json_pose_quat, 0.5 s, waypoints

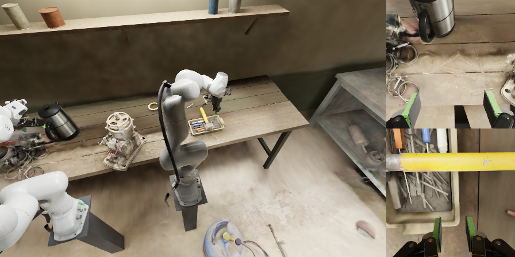R 496 -718 106, -2 9 -100, 100 -1 -2, 36. L 352 411 391, 48 0 -88, 0 -100 0, 87. Camera -520 -261 1154, 63 -17 -76, -26 -97 0
{"right": {"position": [0.496, -0.718, 0.106], "rotation": [0.038, -0.712, -0.701, -0.026], "gripper": 0.036}, "left": {"position": [0.352, 0.411, 0.391], "rotation": [0.000, 0.968, 0.003, 0.249], "gripper": 0.087}}

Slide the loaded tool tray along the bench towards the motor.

{"right": {"position": [0.501, -0.723, 0.037], "rotation": [0.021, -0.707, -0.707, -0.020]}}
